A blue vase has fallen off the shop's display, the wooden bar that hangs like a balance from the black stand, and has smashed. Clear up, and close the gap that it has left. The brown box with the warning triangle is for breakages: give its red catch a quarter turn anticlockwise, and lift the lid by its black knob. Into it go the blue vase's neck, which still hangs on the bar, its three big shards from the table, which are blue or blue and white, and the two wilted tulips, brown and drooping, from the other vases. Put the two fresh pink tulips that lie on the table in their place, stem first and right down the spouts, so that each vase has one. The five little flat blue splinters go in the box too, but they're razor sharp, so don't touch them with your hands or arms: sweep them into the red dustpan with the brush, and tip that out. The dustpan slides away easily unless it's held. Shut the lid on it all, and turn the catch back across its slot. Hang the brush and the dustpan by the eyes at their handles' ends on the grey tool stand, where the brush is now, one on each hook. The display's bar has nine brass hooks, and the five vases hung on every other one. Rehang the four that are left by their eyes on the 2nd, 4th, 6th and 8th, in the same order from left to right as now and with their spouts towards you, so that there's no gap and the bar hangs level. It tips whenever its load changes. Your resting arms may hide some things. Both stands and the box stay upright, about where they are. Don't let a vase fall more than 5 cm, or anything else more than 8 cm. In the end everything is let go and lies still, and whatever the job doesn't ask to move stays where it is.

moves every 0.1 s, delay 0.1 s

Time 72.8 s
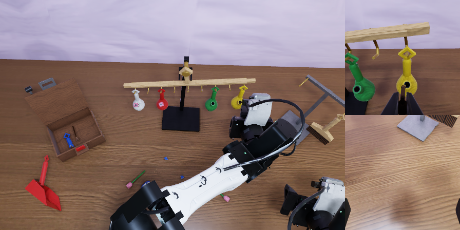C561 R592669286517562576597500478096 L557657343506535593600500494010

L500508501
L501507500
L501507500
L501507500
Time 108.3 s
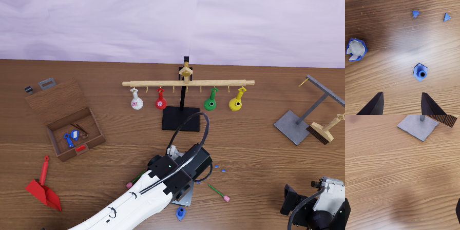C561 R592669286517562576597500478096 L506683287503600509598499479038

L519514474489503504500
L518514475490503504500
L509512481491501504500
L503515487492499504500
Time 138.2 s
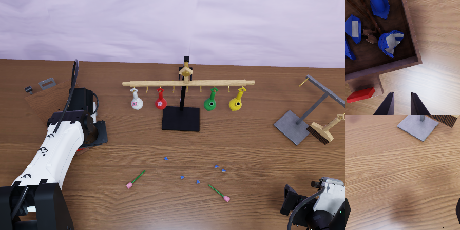C561 R592669286517562576597500478096 L445691331491597523599506514018

L533492477493526500500
L533493477493526500500
L532493477493526500500
L532494476492526500500
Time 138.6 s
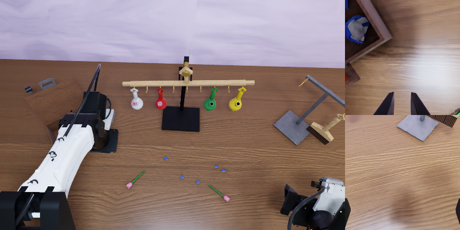C561 R592669286517562576597500478096 L455691326495598518599507488018

L532494475492525500500
L532493475492525500500
L532493475492525500500
L532493474492525500500
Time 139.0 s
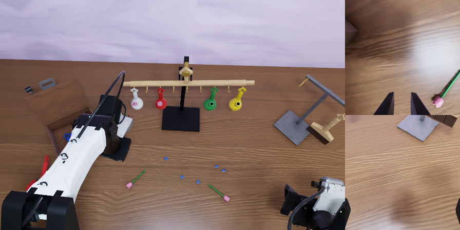C561 R592669286517562576597500478096 L464691320498599511593506463018

L531493474492525500500
L531492475492525500500
L528497476493524500500
L525500479493521499500
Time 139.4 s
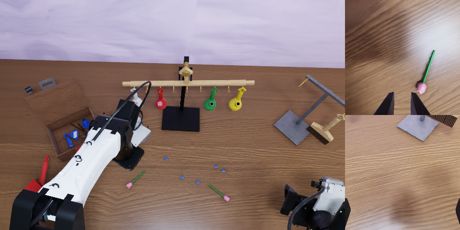C561 R592669286517562576597500478096 L473692313498600504581504441018

L521503483494517499500
L513507486495511499500
L508511488495507500500
L504513491496504500500
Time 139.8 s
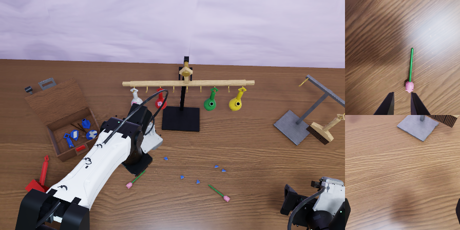C561 R592669286517562576597500478096 L477693310499600501572502431018

L504512494497503499500
L505511496498502499500
L505511496
L505511497
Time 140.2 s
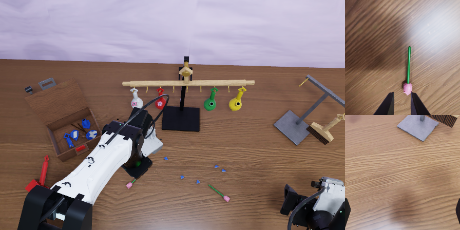C561 R592669286517562576597500478096 L477696309499600500572501430018

L505509496
L506505497
L505503497
L505502496
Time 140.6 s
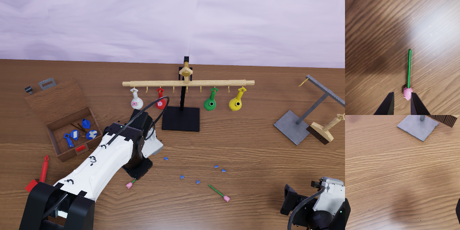C561 R592669286517562576597500478096 L477698309499600501572502430018

L505502496
L505502495497502499500
L504502495
L502500496
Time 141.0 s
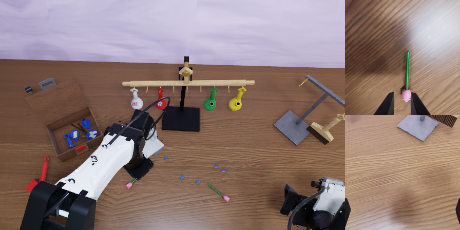C561 R592669286517562576597500478096 L478699309499600500571500429018

L501499497
L500499498
hold
hold
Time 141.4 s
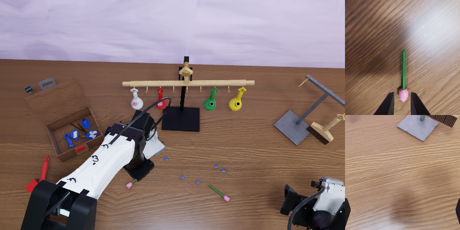C561 R592669286517562576597500478096 L478699308500600498570499429018

hold
hold
L500499502
L500499502
L500499502
L500499502
L500499502
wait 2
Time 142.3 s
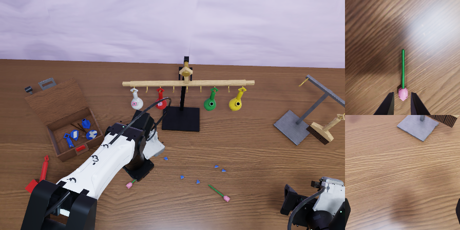C561 R592669286517562576597500478096 L478699308500600498570499429018

hold
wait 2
L501509501502499500500
L501517502
L501519502
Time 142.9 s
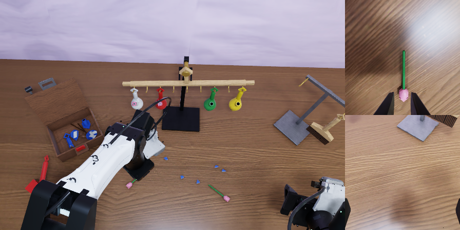C561 R592669286517562576597500478096 L479699309500600500570500429018

L501521500502499500500
L501519501
L501517501503499500500
L501516501
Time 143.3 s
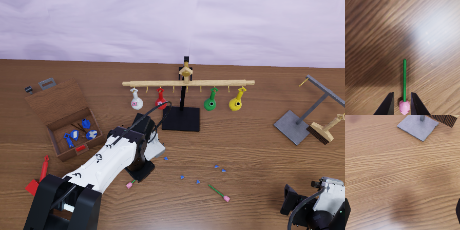C561 R592669286517562576597500478096 L479704309500600500570500429018

L500512500
L500512499
L499512498
L499514497
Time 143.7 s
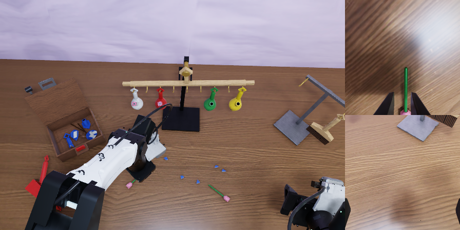C561 R592669286517562576597500478096 L479707310501600502570501429018

L498514497
L498511497
L498508497
L498506497
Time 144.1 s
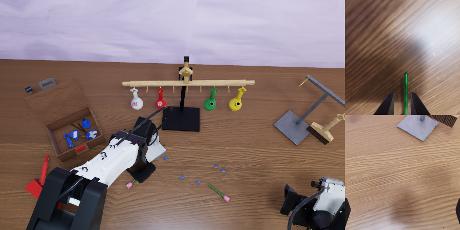C561 R592669286517562576597500478096 L479709310501600502570501429018

L498505496
L498505496
L498504496
L499502499
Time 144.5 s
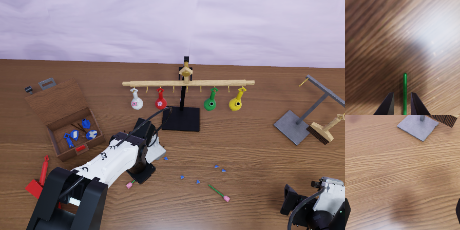C561 R592669286517562576597500478096 L479710309501600501570501429018

hold
hold
L499502499
L499504498499500500500
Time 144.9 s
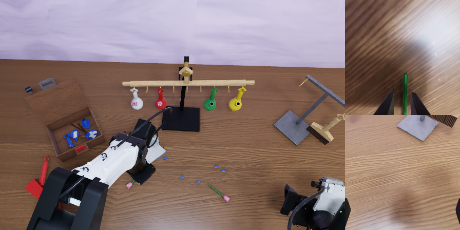C561 R592669286517562576597500478096 L479710309500600502571501429018

L499505497498500500500
L499505497
L499505497498500501500
L499506497497500501500
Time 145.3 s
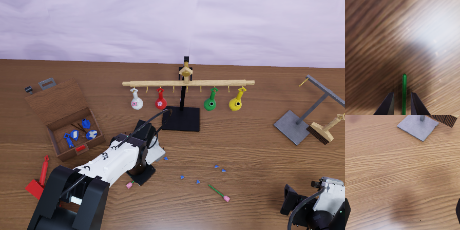C561 R592669286517562576597500478096 L479712309500600501571501429018

L499506497
L499505497
L500500500
hold
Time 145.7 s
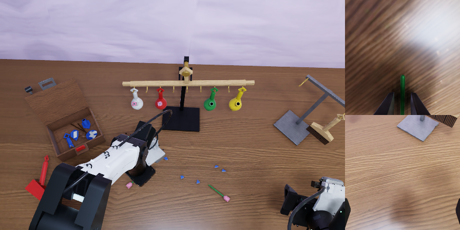C561 R592669286517562576597500478096 L479713308499600499571500430018

L500499500
L500498500
L500497500
L500496500
L500495500
L500495500
L500495500500500500481
L500495500500500500481
L500495500500500500496
L500495500
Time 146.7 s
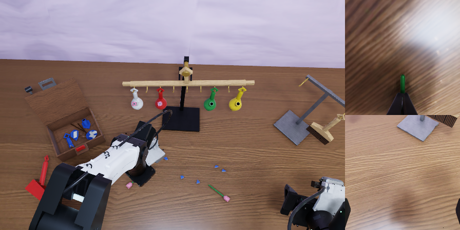C561 R592669286517562576597500478096 L478713308499600499571500430003

L500496500
L501496502
L500486503
L500476504
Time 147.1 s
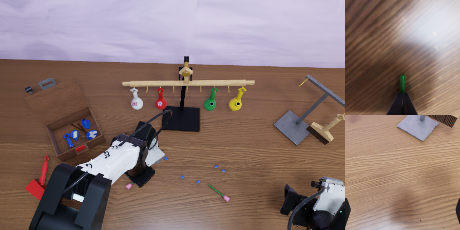C561 R592669286517562576597500478096 L478713307498600497571499430003

L500468504
L499465503
L498477500
L498489497
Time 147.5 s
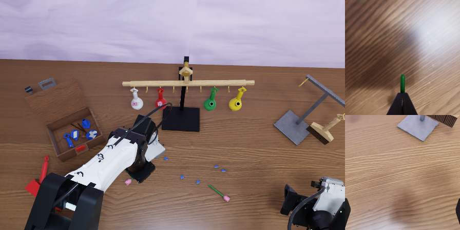C561 R592669286517562576597500478096 L479703309499600500571501430003

L498498496
L498499498
hold
hold
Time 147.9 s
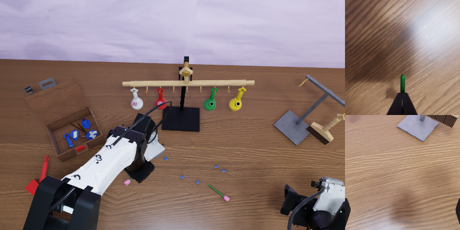C561 R592669286517562576597500478096 L478702308498600498571500430003

hold
hold
hold
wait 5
R486501502502495501460 L503499501497493497497
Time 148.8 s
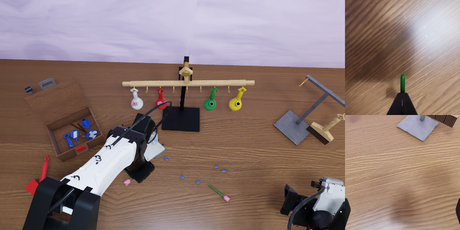C561 R592669286517562576597500478096 L478702308499600498571500430003

R473502503504490501460 L506497500494486495497
R461504504505486502460 L509495500492482493497
R459506503506487503479 L509497497490479492497
R467505503505491503489 L507502493488481493497
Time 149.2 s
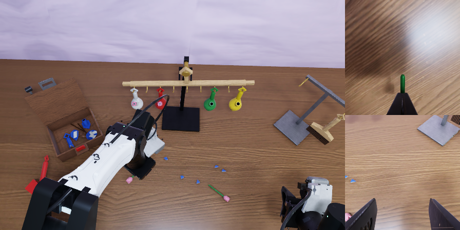C561 R579670287502559580600502496037 L480698310504600498578496438003

R469504504506493503500 L507504490486481494497
R469502506507493503500 L507503491486480494497
R472502507507494503500 L507503493487482494497
R470500508508494503500 L507502493487481493497
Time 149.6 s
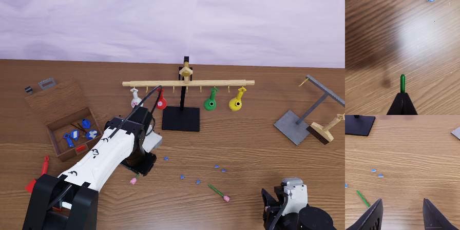C561 R566672287487556582599503514037 L482697309510599492587487452003

R468498509509493504500 L508502492487480493497
R469499509508493503500 L508502492487482494497
R467500509508492504500 L509502493487481493497
R464498510509491504500 L509502494486481493497
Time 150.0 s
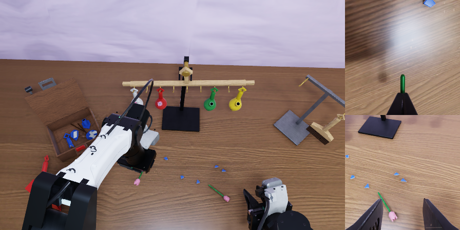C561 R555674289476551582597504526037 L484696309518598487592479467003

R465497509509491504500 L508502494487482493497
R463496509509490505500 L508501494486481493497
R461494509510490506500 L509501493486480493497
R463494508510490505500 L509501494487482494497
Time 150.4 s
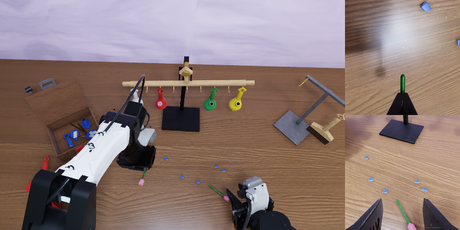C561 R543676290464547580592504539037 L486695308526595484594472483003

R460493508510488505500 L509501494486481493497
R457490509512487506500 L509500495486480493497
R459490507511487506500 L508501495487482493497
R456490505511485507500 L509501495486481493497
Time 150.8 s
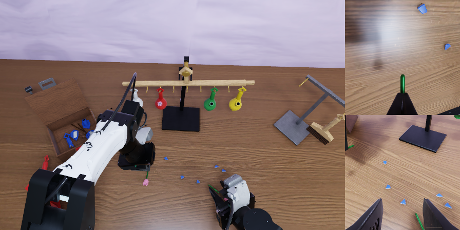C561 R531679292454544577586503550037 L488693308534592482594466501003

R454488505512483507500 L510500495486481492497
R456485504512484508500 L509501495486482493497
R456485502512484508500 L510500495486480492497
R458480502512485509500 L510500495486479492497
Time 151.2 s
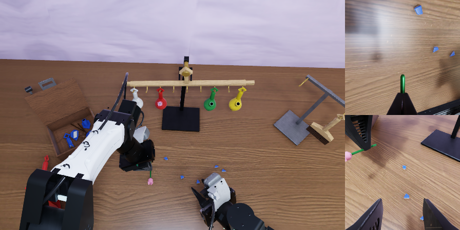C561 R519681294443540572578501562037 L490692308541589481591462518003

R466480502511488508500 L509501495487482493497
R476477503509492507500 L509500494486480492497
R484476502508495507500 L510498495486478491497
R490481502506496505500 L511496495485476490497
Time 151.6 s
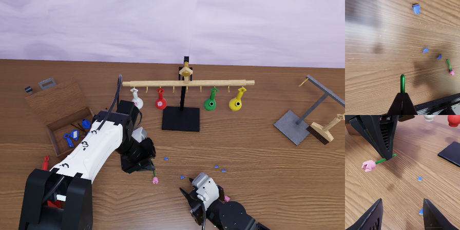C561 R513680294436534569573501568037 L492692308549585481584459537003

R492487501504497503500 L512493496486474489497
R494490500503498502500 L513491498487474489497
R495491501503498502500 L513490498487473488497
R496492501502499502500 L513491500487474489497
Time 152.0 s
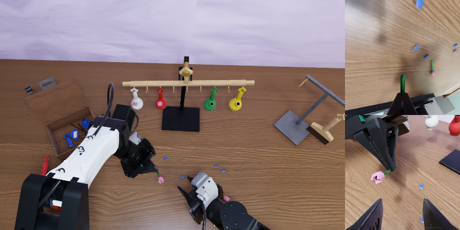C561 R512678294434531568572500569037 L495690307559579485570459559003

R497495500 L512492500487475489497
R498497500 L510493501489480491497
L510494501489482491497
L510494501490483491497
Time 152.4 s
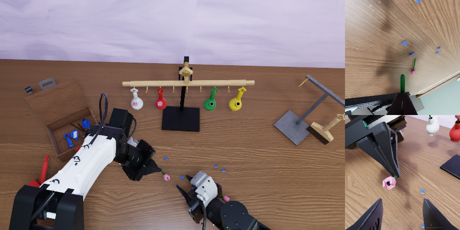C561 R511676294433529568571500570037 L497688307567574492554460574003

L510495499490483491497
L508496498492488493497
L507497499494492494497
L505498499495496495497
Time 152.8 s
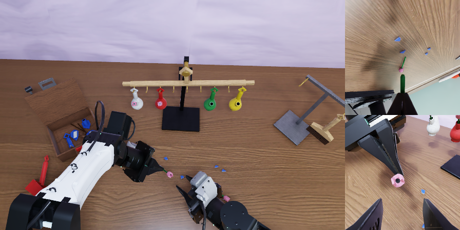C561 R511676294433529568571500570037 L498687307571571497542462582003

L504500497496497496497
L504500496496498496497
L504500496496499497497
L503500497497499497497
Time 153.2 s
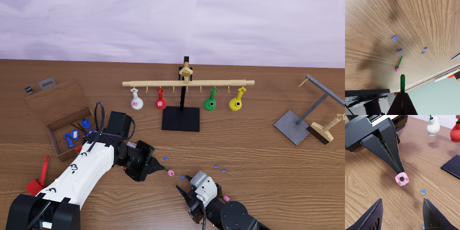C561 R511676294433529568571500570037 L499687307572569497540463584003

L502500498
L501501498
hold
hold
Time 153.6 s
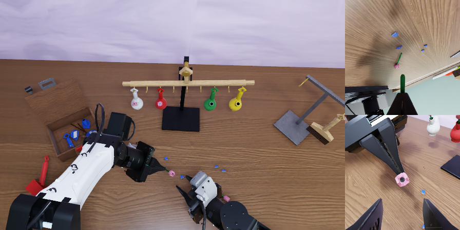C561 R511676294433529568571500570036 L500686306573568496538463585003

R495503506
R491504512
R491504511
R492500511
